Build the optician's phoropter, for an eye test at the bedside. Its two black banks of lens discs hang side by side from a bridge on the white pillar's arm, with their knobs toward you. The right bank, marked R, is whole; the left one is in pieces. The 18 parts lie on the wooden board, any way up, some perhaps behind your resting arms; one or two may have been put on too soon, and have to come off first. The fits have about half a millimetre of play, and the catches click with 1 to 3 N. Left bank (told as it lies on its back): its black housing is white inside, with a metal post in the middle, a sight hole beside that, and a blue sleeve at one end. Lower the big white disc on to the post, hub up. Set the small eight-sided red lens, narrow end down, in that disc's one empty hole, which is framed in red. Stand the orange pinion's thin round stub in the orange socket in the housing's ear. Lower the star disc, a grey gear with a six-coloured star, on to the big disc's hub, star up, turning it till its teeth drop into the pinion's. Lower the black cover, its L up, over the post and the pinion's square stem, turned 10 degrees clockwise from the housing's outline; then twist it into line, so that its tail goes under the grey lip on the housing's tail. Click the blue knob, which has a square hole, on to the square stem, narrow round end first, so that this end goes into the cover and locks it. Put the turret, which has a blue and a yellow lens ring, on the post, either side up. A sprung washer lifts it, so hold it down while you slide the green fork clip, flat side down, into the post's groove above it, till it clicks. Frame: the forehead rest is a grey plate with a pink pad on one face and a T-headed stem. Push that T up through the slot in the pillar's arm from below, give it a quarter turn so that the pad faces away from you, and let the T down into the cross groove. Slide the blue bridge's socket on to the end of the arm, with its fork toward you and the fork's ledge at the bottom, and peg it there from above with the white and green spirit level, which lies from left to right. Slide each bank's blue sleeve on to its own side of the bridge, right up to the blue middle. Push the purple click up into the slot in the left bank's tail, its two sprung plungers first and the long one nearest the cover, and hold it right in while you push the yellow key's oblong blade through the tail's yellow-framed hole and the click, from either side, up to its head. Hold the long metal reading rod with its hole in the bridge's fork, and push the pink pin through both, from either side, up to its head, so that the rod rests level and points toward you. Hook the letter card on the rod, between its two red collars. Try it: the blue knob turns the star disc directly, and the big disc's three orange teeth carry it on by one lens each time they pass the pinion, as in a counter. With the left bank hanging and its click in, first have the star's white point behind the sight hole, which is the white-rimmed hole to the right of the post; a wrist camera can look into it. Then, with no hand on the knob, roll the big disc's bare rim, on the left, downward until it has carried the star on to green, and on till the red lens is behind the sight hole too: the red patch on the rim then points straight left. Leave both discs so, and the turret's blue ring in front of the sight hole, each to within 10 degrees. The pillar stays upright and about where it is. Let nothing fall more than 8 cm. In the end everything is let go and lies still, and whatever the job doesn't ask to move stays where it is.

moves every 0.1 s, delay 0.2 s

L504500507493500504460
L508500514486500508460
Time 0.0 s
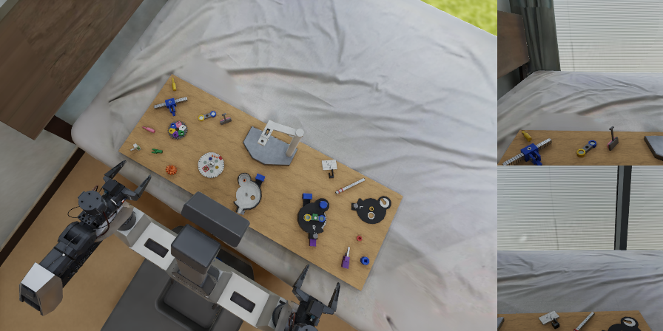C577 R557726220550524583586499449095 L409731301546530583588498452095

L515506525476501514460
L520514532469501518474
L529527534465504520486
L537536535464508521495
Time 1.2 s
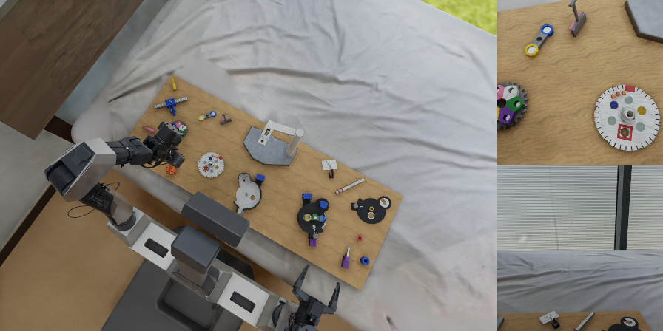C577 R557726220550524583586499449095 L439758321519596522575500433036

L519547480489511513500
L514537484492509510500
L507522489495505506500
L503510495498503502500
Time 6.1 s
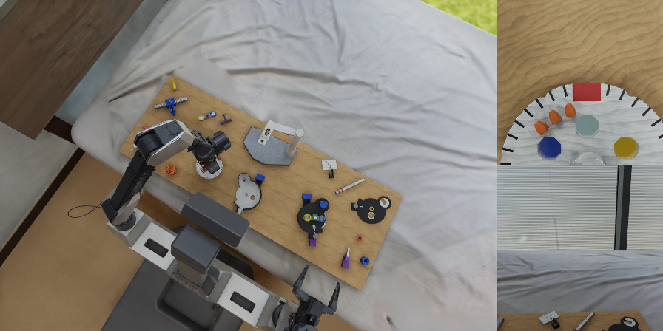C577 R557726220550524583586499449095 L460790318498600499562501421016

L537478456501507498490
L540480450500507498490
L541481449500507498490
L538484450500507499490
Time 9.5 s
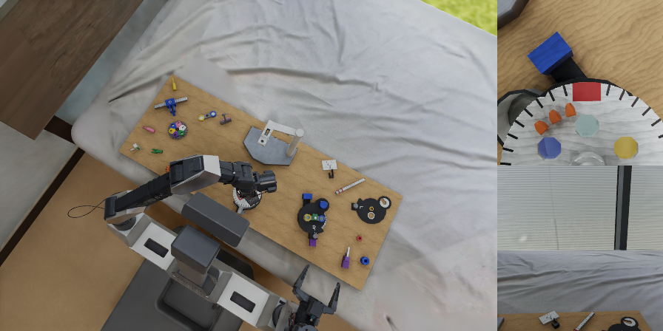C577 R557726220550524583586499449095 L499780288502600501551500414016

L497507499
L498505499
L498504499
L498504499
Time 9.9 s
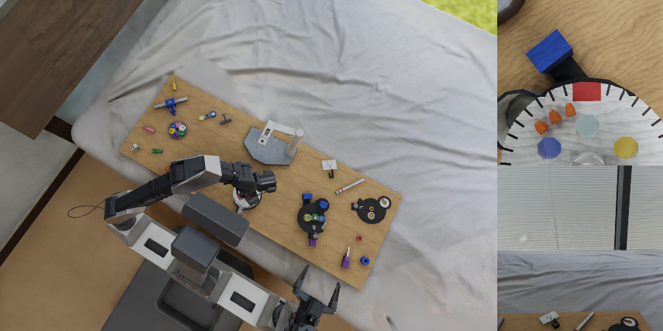C577 R557726220550524583586499449095 L499781288502600501551500414016

L498504499
L499503500
L499502500
hold
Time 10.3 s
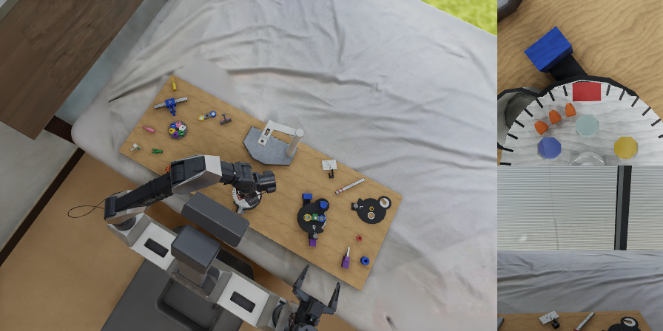C577 R557726220550524583586499449095 L499782288502600501551500414016

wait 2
L501500500
L501501500501501500490
L501503500
L500504500
L500505500
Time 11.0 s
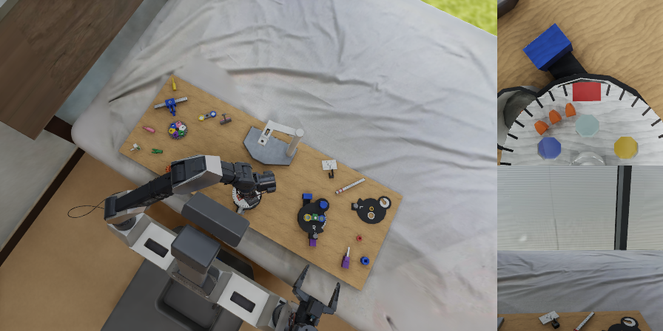C577 R557726220550524583586499449095 L499783288501600501550500414016

L500506500
L500508500
L499509500
L499507500
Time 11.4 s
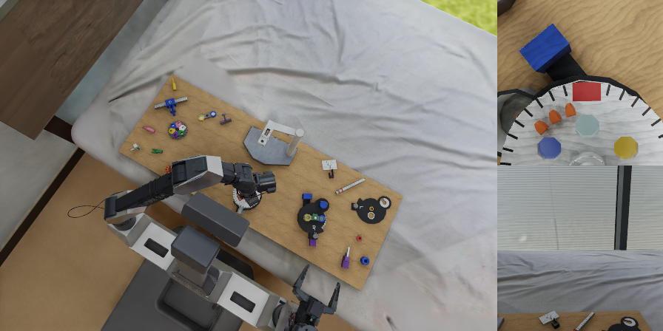C577 R557726220550524583586499449095 L499784288502600501550500413016

L499507500
L500508500
L499507501
L499506501
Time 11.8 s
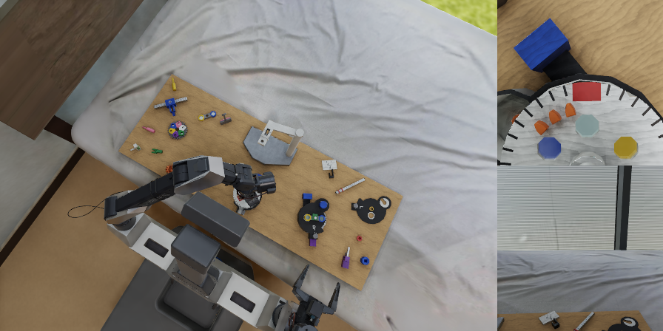C577 R557726220550524583586499449095 L499787288502600501550500413016

L499505500
L499506500
L499506500
L499507501
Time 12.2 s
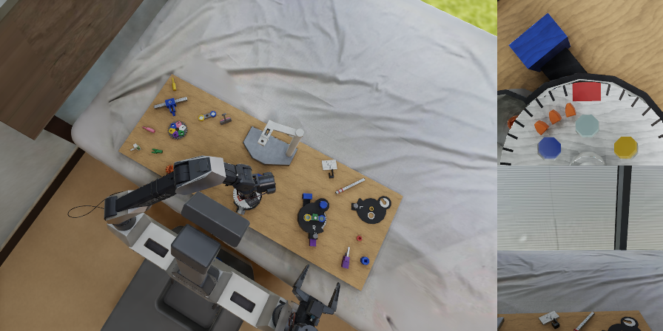C577 R557726220550524583586499449095 L499788288502600501550500413016

L499508501
L499506500
L499507500
L499507500
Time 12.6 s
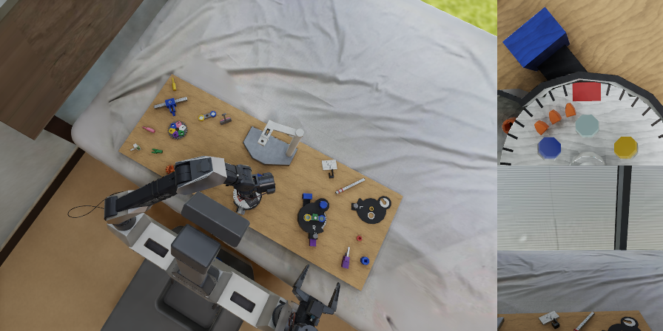C577 R557726220550524583586499449095 L499791288502600501550500413016

L499508500
L499508500
L499508500
L499507500
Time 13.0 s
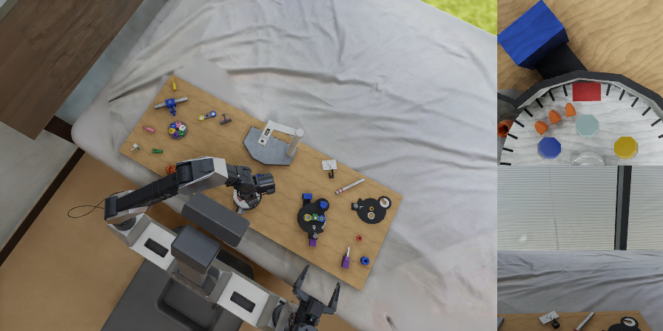C577 R557726220550524583586499449095 L499793288502600502550500413016

L499506501
L499506500
L499505500
L499503500
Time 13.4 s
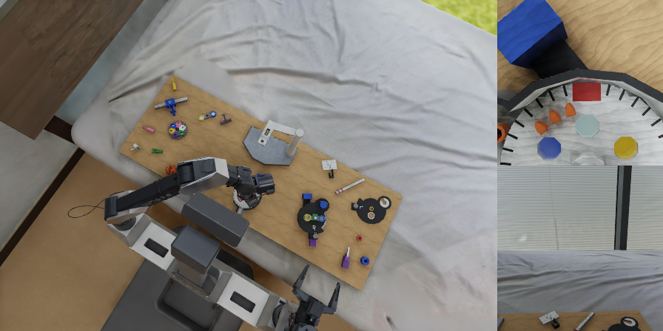C577 R557726220550524583586499449095 L499795288502600502550501413016

L500500500
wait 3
L500501500500500500514
L500501500500500500509
L499501500500500500507
hold
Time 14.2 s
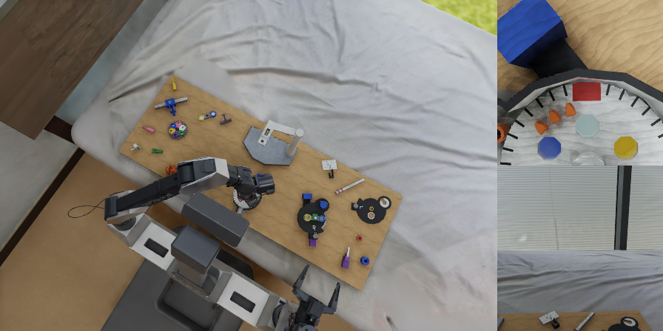C577 R557726220550524583586499449095 L499796288502600502550501413022

hold
hold
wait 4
R505498509493500504460 L501490500
R510495518486500508460 L502481499
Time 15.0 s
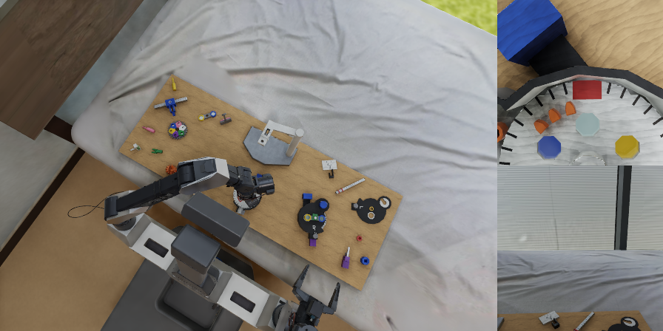C577 R557726220550524583586499449095 L499796288501600502550501413025

R518498532477500513460 L502471500
R524504540471500515478 L502466501501499497500
R530517544468500516491 L492466505500498496500
R538524545467502515500 L482467509499497496500
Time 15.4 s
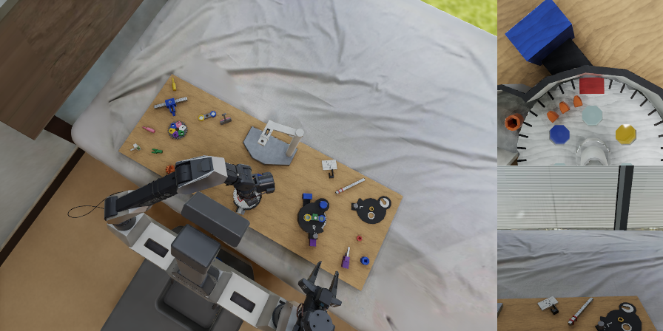C577 R561723227547542578586498449046 L498790289500600501550501414025

R545535540467503513500 L467471517500494494500
R547543536468502512500 L459473524501492492500
R548551527471502512500 L450473528501492492500
R547554519475502512500 L450473529502492491500
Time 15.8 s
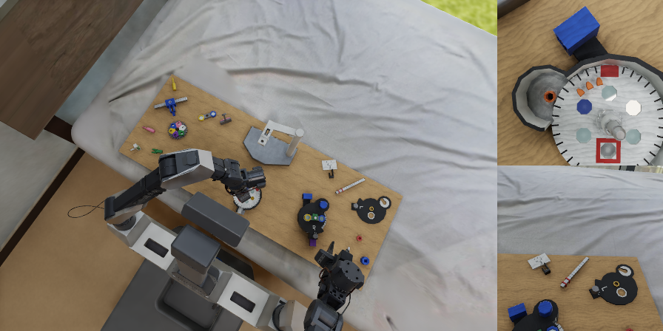C577 R571727240540569560586493450041 L492782291505600501553498415025

R543556509479502512500 L448474530504491490500
R539556503481502512500 L448475530505491491500
R536557497483503512500 L447476530506491491500
R533558494485503512500 L448477530507491491500
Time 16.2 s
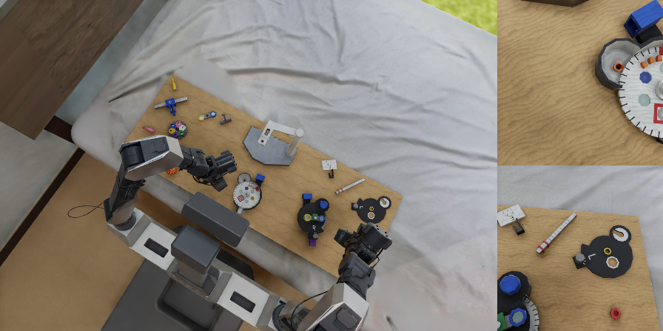C577 R590746249529590532588489453041 L469774301515599504561494421025

R530560489486503512500 L446477530509491492500
R528560486487503512500 L447477530510491492500
R523558481489503512500 L448478529510492493500
R520556479490503512500 L449479528511492495500
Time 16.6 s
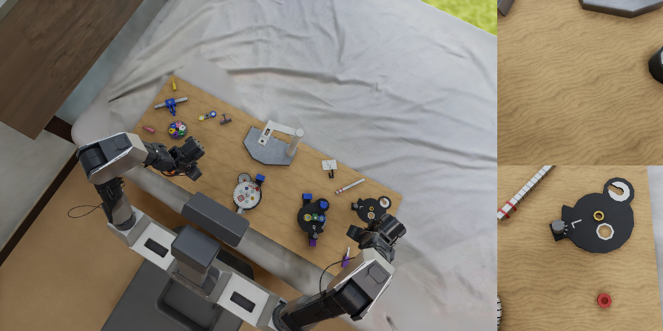C577 R602766248516598514588492453041 L449767311525596514566494425025

R515547481492503510500 L457483524510492496500
R512539484494502508500 L465486520508493497500
R505522490496501505500 L480491512505495498500
R502509495498501502500 L491495506502496499500
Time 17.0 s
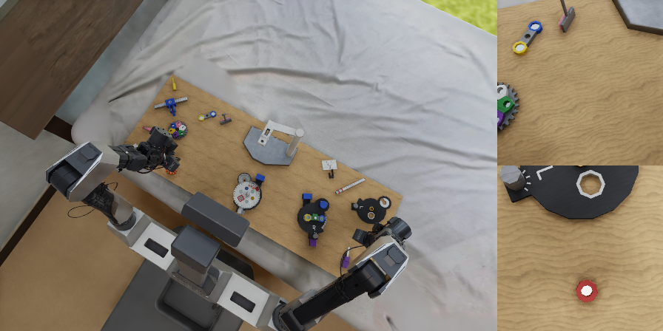C577 R609785241504600502587498452041 L432761320530592527571498429025

R500502498 L498498502
hold
hold
hold
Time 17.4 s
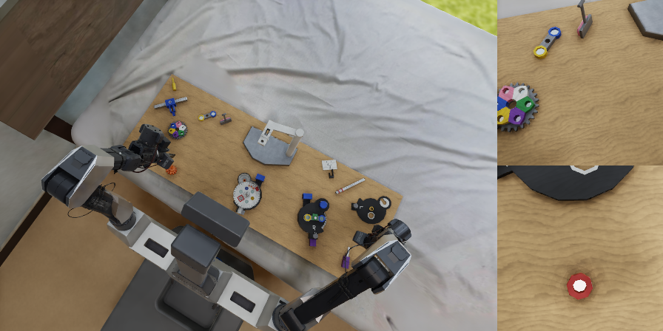C577 R610789239500600500587500451041 L429759322530590531573499432025

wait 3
R503508506500493500500
R506514510500486500500
R503514508500490501500
R500515506499493501500
R501514505500493501500
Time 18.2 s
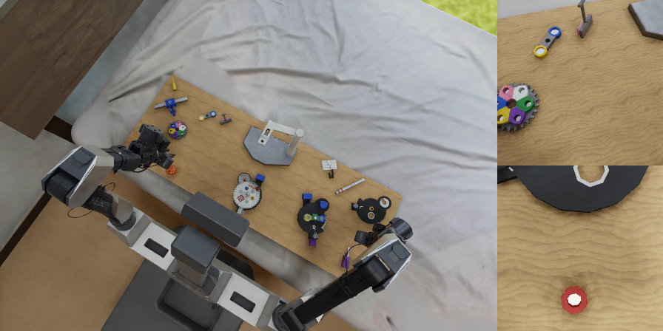C577 R612791241501600500592499460041 L429759322530590531573499432025

R501514506500494501500
R500513504499496501500
R500511504500496500500
R499510503500497500500
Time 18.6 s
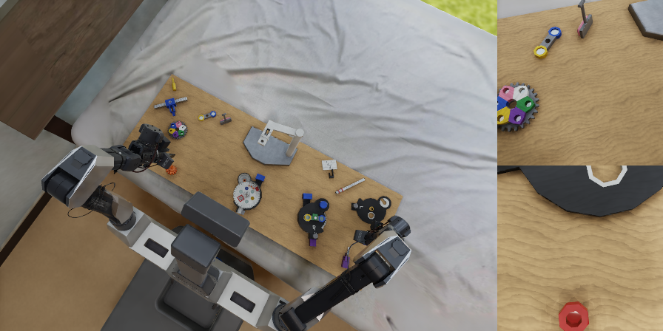C577 R613794242501600500594500467041 L429759322530590531573499432025

R498509501
R497510500
R497508500
R497505500499499501460
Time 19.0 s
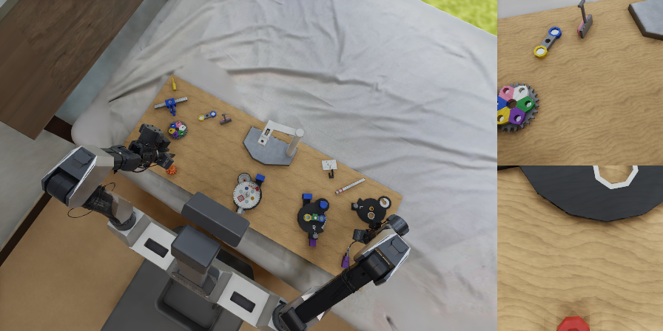C577 R614798244501600501595499470041 L429759322530590531573499432025

R497503500500499501460
R498502500500500501475
R498502500500500501495
R498502500
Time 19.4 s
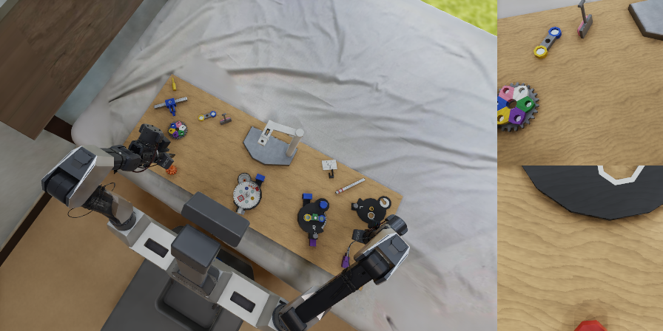C577 R613799244501600500596500471006 L429759322530590531573499432025

R499501500
R499501500
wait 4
R499501499499500500540
R499501499499500500540
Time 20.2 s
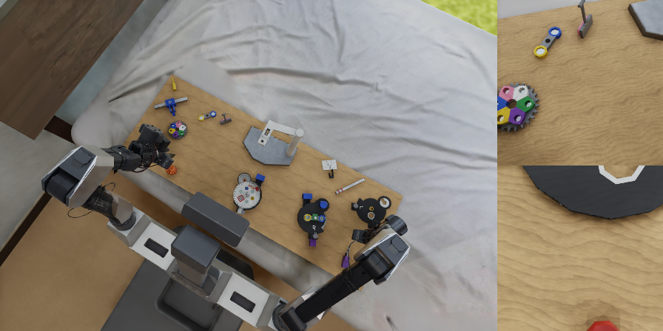C577 R613799244500600500596500471000 L429759322530590531573499432025

R501501499500500499529
R503501499500500499509
R503501499
R503501499
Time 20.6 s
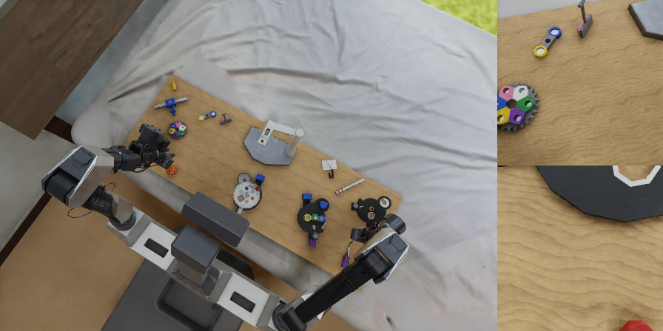C577 R612799244499600500596501472039 L429759322530590531573499432025

R503501499
R503501499
R502501498
R502502498
R503501499
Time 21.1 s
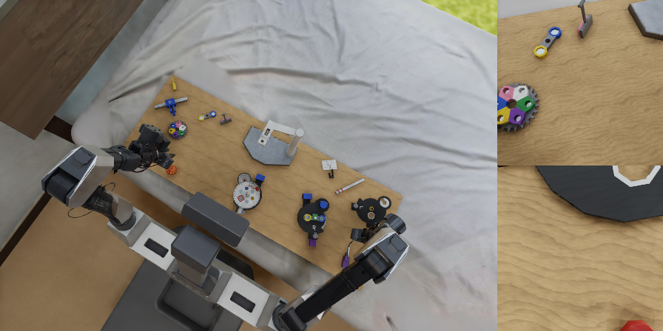C577 R612799245499600500596501472039 L429759322530590531573499432025

R502501499
R501501499
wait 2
R502493498
R503485499500501499500
R502476497
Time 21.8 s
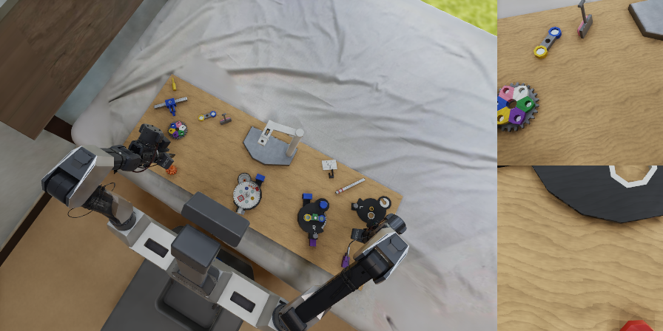C577 R612799245499600500596501472039 L429759322530590531573499432025

R499470497
R499470494
R497474491
R497483493
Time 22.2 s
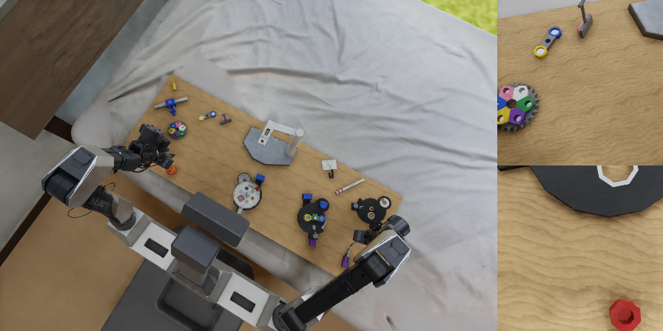C577 R613794242500600499596500471039 L429759322530590531573499432025

R499490498
R499494501
R499494501
R499494501
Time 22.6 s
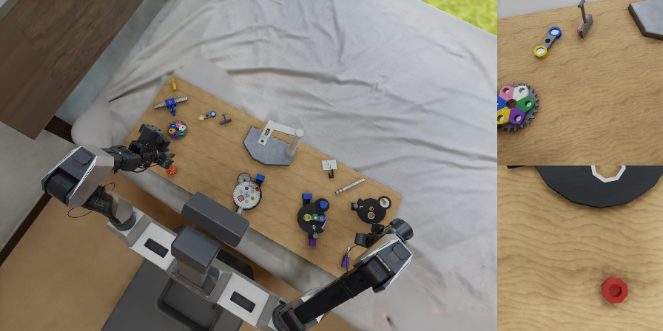C577 R612790240500600499596499471039 L429759322530590531573499432025

R500494502
R500496501
R500498501
hold
hold
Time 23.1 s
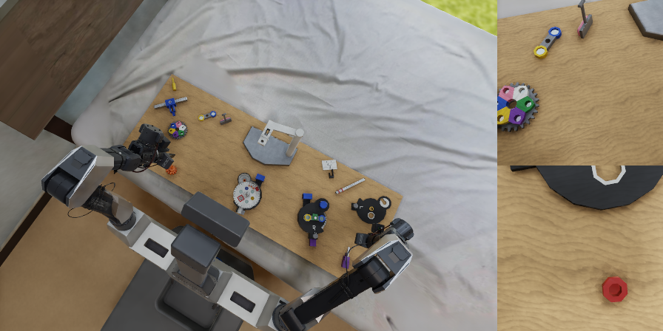C577 R612789240500600500596499471039 L429759322530590531573499432025

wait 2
R509507502500498500500
R516514503500497501500
R514515502
R509518499499499501500
R508516500
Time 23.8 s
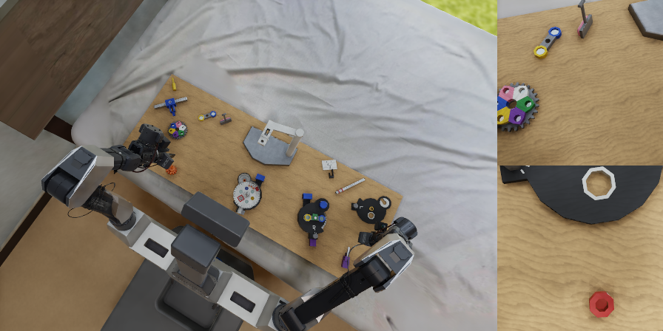C577 R616789242501600501596499474039 L429759322530590531573499432025

R508515501500499501500
R508513500
R506512500499499500500
R503509499
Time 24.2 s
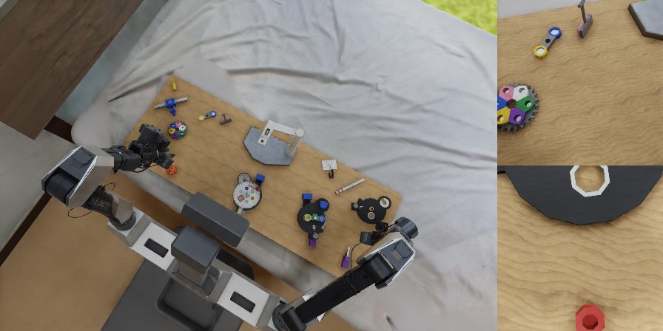C577 R619794242501600501597500475039 L429759322530590531573499432025

R501509500
R501509501
R500511500
R501510501
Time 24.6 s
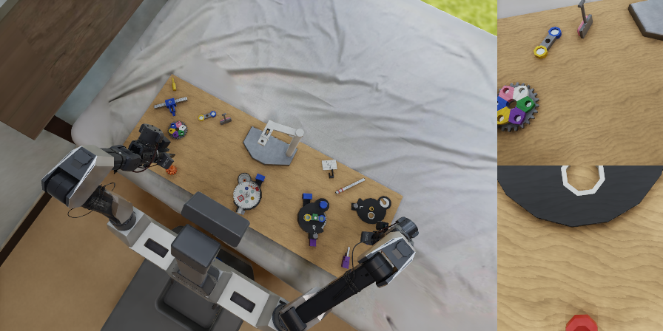C577 R620796242500600501597500476039 L429759322530590531573499432025

R500507500500500500461
R500505500500500500461
R500503500500500500476
R500503500
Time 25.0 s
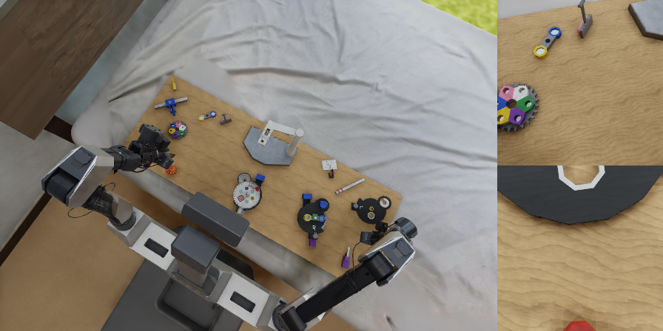C577 R621799242500600501597500476015 L429759322530590531573499432025

R500503500
R500503500
R500502500
hold
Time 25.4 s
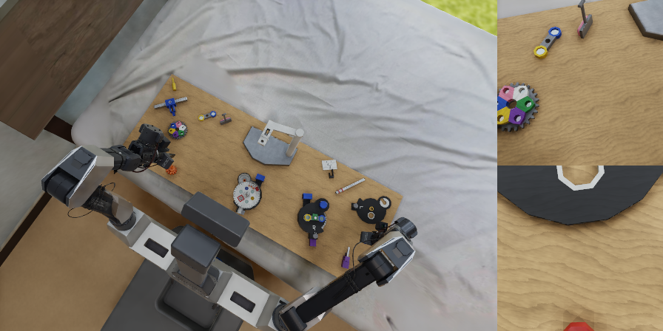C577 R621799242500600501597500476000 L429759322530590531573499432025

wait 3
R500501500500500500540
R500501500500500500540
R498501499500500501529
R497501499499500501509
R500498500
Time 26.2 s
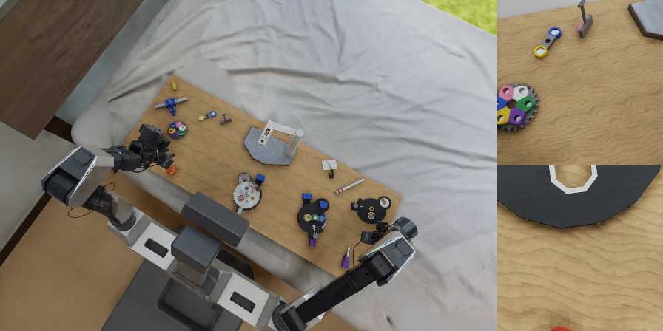C577 R622799242502600501597498476031 L429759322530590531573499432025

R501497501
R501498501
R501498501
hold
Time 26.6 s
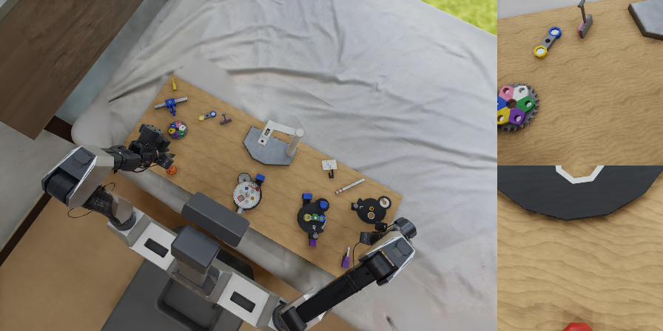C577 R621800242500600500597500476039 L429759322530590531573499432025

hold
hold
R500492500
R501485499
R501477498
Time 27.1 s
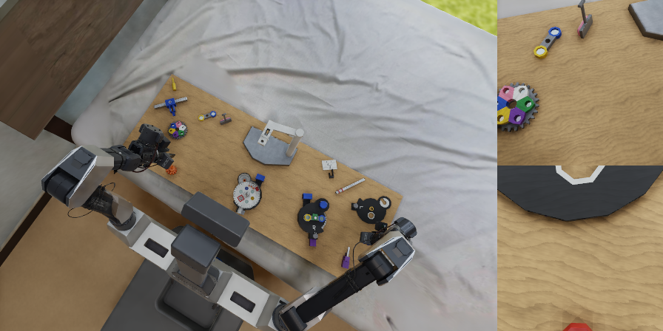C577 R621800242500600500597500476039 L429759322530590531573499432025

R502472496
R500475492
R500479487
R499488490
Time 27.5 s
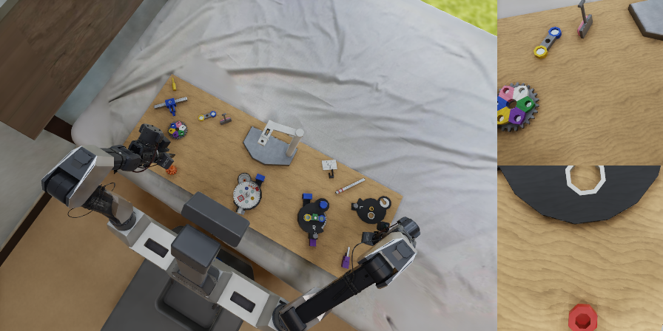C577 R620793241500600499597500477039 L429759322530590531573499432025

R501494495
R501498499
hold
hold
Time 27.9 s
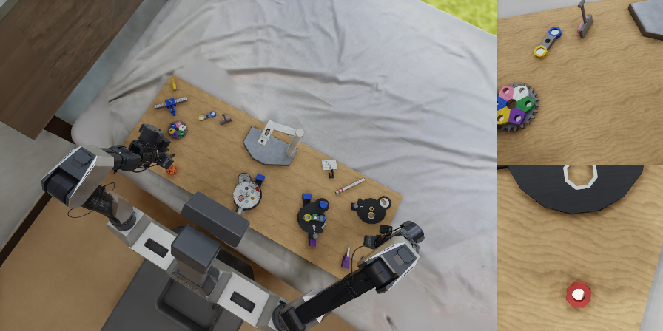C577 R620789239500600500597500476039 L429759322530590531573499432025

hold
R501508503500502500500
R502516507500503500500
R502515507
R500517505500501500500
R500515505
R500514505500501500500
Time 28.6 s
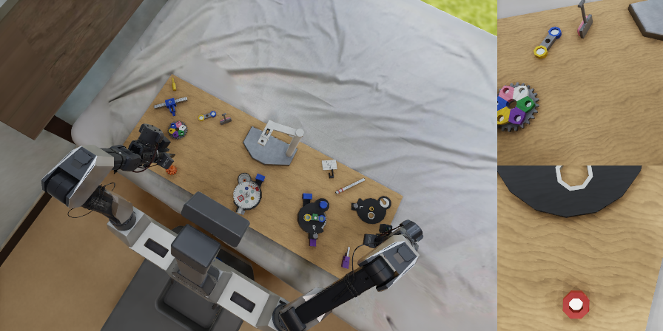C577 R621792240500600500596500473039 L429759322530590531573499432025

R499513503
R500512503
R500510502500501500500
R499510501
